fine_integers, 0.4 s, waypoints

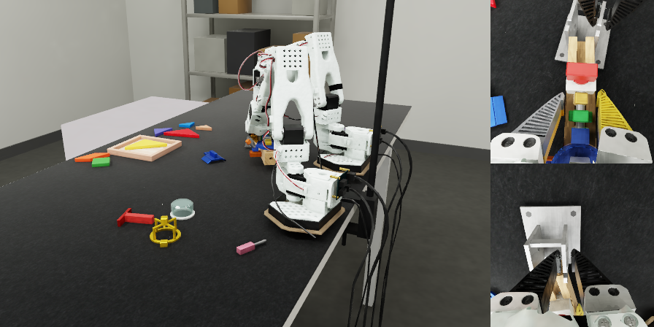R 188 -226 49, 1 1 -100, -93 -38 -1, 4. L 164 -135 42, 41 -57 -71, -83 -56 -4, 25. Camera -224 738 340, 42 -84 -35, -89 -45 0
18823,-22627,4949,-25985,17429,-18,392,16362,-13465,4247,23144,-12597,9817,2501

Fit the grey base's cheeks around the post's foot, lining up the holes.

19217,-22545,4849,-26871,16032,-24,0,16438,-13692,4237,23055,-12681,9804,0
